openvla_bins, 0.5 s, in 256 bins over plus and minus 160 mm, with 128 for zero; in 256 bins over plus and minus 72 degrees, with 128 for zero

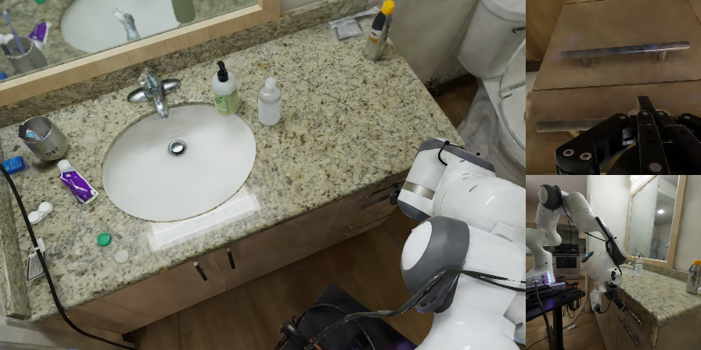R 383 41 1163, -16 -14 98, -96 26 -12, 0. Camera 979, 0 -42 -91

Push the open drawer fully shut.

128 128 128 128 128 128 1
